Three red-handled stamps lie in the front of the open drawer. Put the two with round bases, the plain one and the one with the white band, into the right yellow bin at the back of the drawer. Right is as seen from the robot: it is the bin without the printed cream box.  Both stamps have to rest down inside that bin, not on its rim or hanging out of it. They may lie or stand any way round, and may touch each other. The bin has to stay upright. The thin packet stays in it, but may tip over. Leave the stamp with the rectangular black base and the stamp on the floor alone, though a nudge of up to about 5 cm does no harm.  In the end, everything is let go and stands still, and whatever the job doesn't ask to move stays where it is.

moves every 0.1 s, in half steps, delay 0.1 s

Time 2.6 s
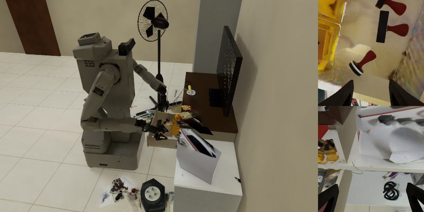C535 R514778557593534488487499401089e356769583 L508802663503598478400502496044e444739762

L506502485526536501500e578486474
L508500481522534500500e567492471
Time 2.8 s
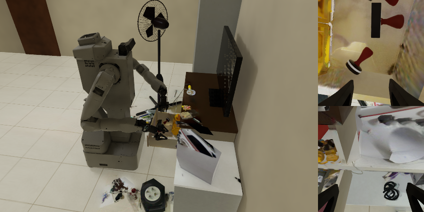C535 R514778557593534488487499401089e356769583 L507803663499599487400500507044e450738761

L508498479518530500500e557496470
L512490483508514497500
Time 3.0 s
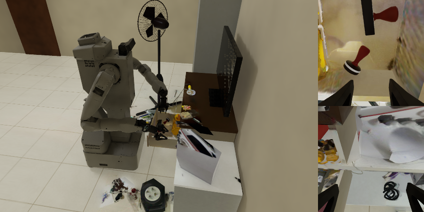C535 R514778557593534488487499401089e356769583 L506805662497600495402498519044e455738758

L508492485508514499500
L501500488516524500500
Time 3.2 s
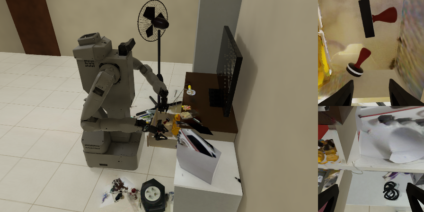C535 R514778557593534488487499401089e356769583 L507804661497600497402497522044e458737757

L501500488514522501500
L514488480504510496500e516506482
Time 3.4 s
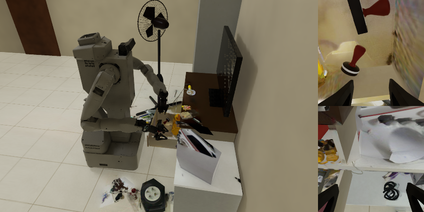C535 R514778557593534488487499401089e356769583 L505806661495600504405494530044e461737755

L513488489e503508492
L506496495
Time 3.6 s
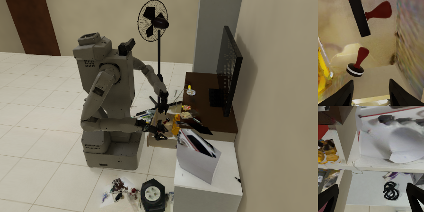C535 R514778557593534488487499401089e356769583 L509803659498600504405497530044e462737754

L494502497
L496500496
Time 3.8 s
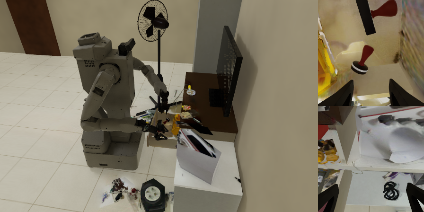C535 R514778557593534488487499401089e356769583 L507804659497600504405496531044e462738754

L502496498
L502498498
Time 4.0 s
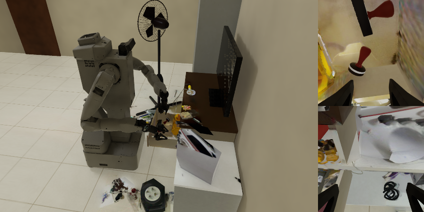C535 R514778557593534488487499401089e356769583 L507804659497600504405496531044e462738754

hold
L508514499508512495500
L512530501515526490500
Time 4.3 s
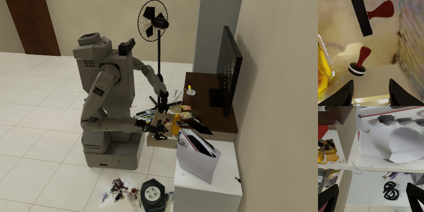C535 R514778557593534488487499401089e356769583 L507805660498600506406496534044e462738753

L518544498519530490500
L523540493515526490500
